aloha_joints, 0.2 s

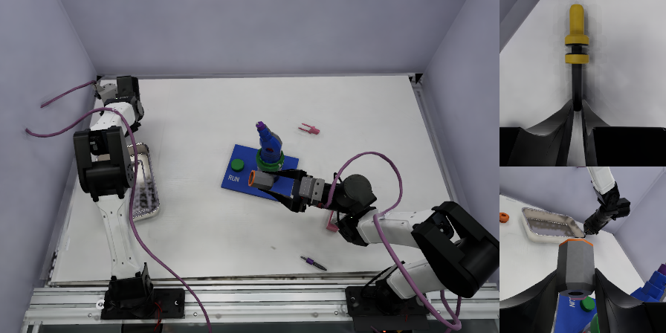R joints 36 82 22 74 -42 -22, 233 -1 216, 17 97 17, 84 -24 49, 38. L joints 7 133 102 -29 -34 -27, 511 448 20, 33 59 -74, 72 -67 -21, 9. Camera -155 47 969, 50 -1 -87, -1 -100 1
[0.117, 2.318, 1.779, -0.508, -0.586, -0.465, 0.11, 0.636, 1.429, 0.383, 1.290, -0.739, -0.376, 0.44]

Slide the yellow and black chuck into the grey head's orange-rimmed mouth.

[0.117, 2.321, 1.785, -0.499, -0.592, -0.460, 0.00, 0.636, 1.429, 0.383, 1.289, -0.738, -0.376, 0.00]
